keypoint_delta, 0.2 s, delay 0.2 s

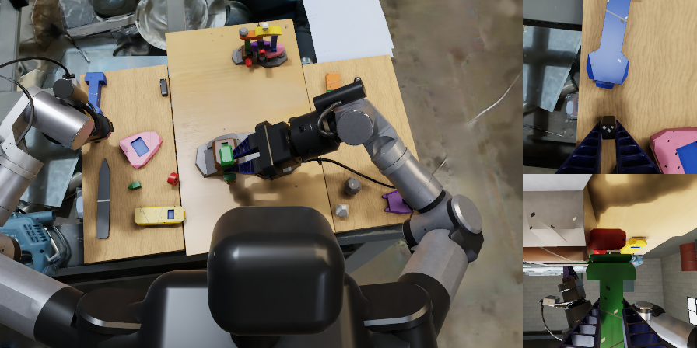R -58 946 352, -85 50 -15, 17 0 -99, 22. L -380 1037 457, -8 94 33, 97 0 23, 16. Camera 1063, 1 94 33, 100 -1 0

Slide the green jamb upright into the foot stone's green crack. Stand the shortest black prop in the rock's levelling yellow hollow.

R499500505502500489499500509 L500500500492500498508500502
